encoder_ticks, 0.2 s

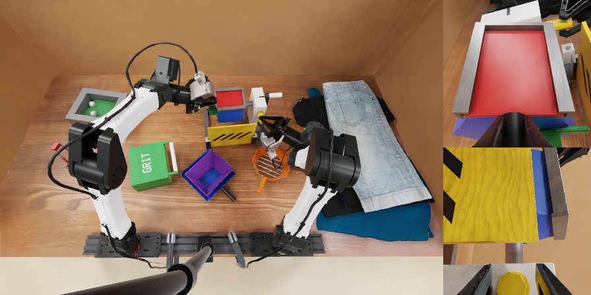R joints -16 117 39 77 -72 -90, 403 -199 141, 56 83 0, 0 -1 100, 31. L joints -19 116 95 -28 47 56, 452 -19 200, 23 -83 -50, -96 -10 -26, 16. Camera -48 -50 805, 46 0 -89, 0 -100 0
1870,3384,2492,2929,1224,1026,31,1827,3369,3131,1734,2577,2690,16

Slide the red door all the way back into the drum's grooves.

1852,3379,2484,2931,1205,1024,32,1827,3370,3132,1734,2577,2687,30
